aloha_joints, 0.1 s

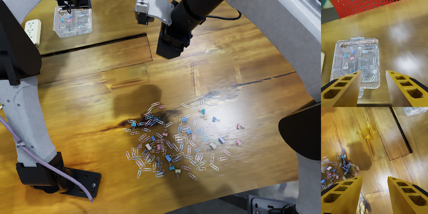R joints 39 130 136 -72 -24 -47, 364 67 202, 3 55 -84, 100 0 4, 44. L joints 8 138 124 -39 -10 -4, 601 421 109, 56 26 -79, 29 -95 -11, 43. Camera 48 -1 563, 36 12 -92, 15 -99 -7
[0.135, 2.406, 2.158, -0.680, -0.177, -0.071, 0.45, 0.674, 2.274, 2.376, -1.260, -0.412, -0.820, 0.47]

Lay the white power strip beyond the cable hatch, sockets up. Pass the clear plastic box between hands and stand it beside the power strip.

[0.134, 2.352, 2.157, -0.692, -0.212, -0.102, 0.46, 0.674, 2.279, 2.384, -1.267, -0.412, -0.820, 0.48]
